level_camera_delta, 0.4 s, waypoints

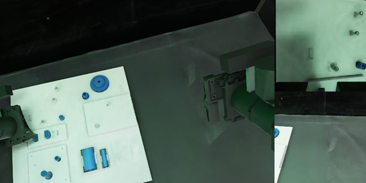R 176 520 224, -25 65 72, 95 0 33, 73. L -325 722 192, 13 91 40, 95 -24 22, 7. Camera 757, -2 91 42, 100 2 0

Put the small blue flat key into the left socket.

R500500500500500500500 L503505496500498523493
